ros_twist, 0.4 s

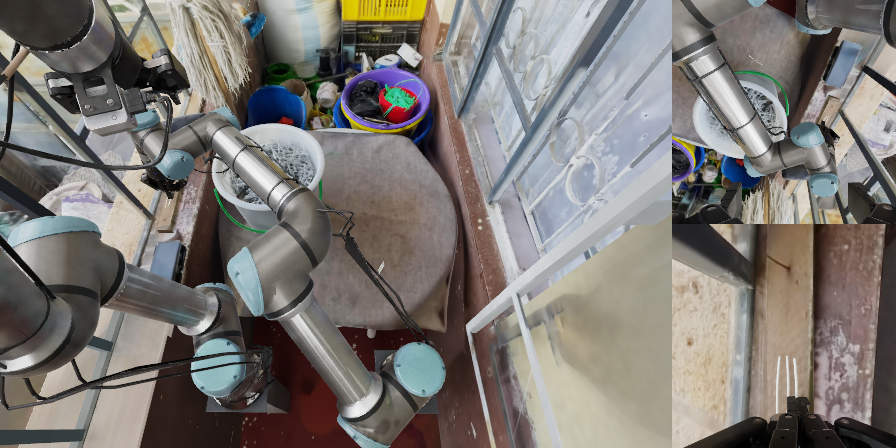R 501 472 190, -1 18 -98, 5 -98 -18, 3. L 276 237 718, 47 16 -87, -34 94 0, 87. Camera -135 -47 1064, 52 1 -86, 1 -100 -1

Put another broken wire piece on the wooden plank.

right_twist: {linear: {x: -0.001, y: 0.001, z: 0.001}, angular: {x: 0.00, y: 0.00, z: 0.00}}
right_gripper: {position: 0.000}
left_twist: {linear: {x: 0.000, y: 0.000, z: 0.000}, angular: {x: 0.00, y: 0.00, z: 0.00}}
left_gripper: {position: 0.087}
